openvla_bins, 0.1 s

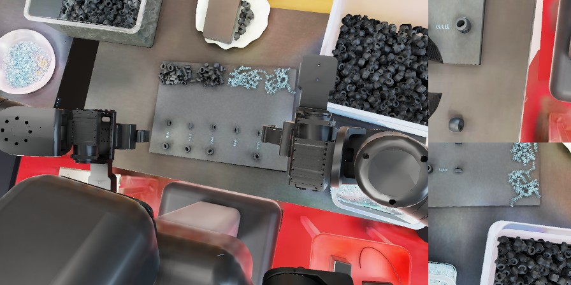R 167 -15 656, 18 -11 98, 98 12 -17, 94. L -188 -19 845, 17 -4 98, -98 -7 17, 30. Camera 850, -16 -10 -98

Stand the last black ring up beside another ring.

128 128 128 128 128 128 255 124 128 129 128 128 128 82
